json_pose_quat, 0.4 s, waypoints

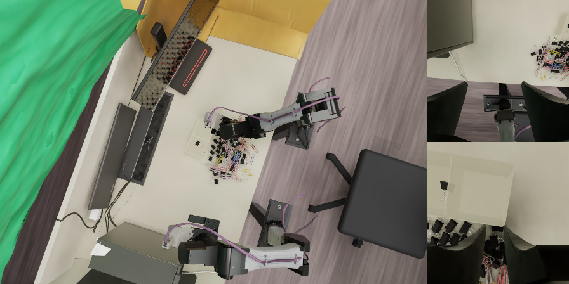R 325 -99 31, 70 3 -71, 3 -100 -2, 28. L 282 279 310, 46 1 -89, 2 -100 0, 87. Camera 308 46 1461, 1 -6 -100, -96 -27 0
{"right": {"position": [0.325, -0.099, 0.031], "rotation": [0.014, -0.926, -0.011, -0.377], "gripper": 0.028}, "left": {"position": [0.282, 0.279, 0.310], "rotation": [0.004, -0.972, -0.011, -0.234], "gripper": 0.087}}

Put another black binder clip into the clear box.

{"right": {"position": [0.324, -0.102, 0.019], "rotation": [0.000, -0.931, -0.012, -0.364], "gripper": 0.027}, "left": {"position": [0.282, 0.279, 0.311]}}
